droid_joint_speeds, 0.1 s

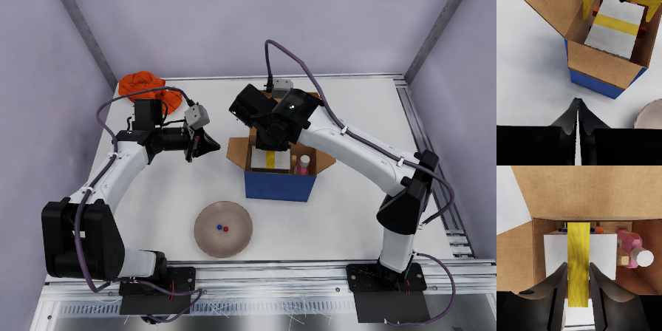R joints 54 109 114 -73 34 54, 299 -6 226, 63 -6 -78, -10 -99 -1, 22. L joints -5 80 57 -25 61 44, 313 141 191, 26 -90 -35, -96 -28 0, 0. Camera -137 47 855, 50 1 -86, -1 -100 -2

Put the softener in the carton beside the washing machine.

[0.00, -0.04, -0.20, 0.15, 0.00, 0.00, 1.00, 0.00, 0.00, 0.00, 0.00, 0.00, 0.00, 1.00]
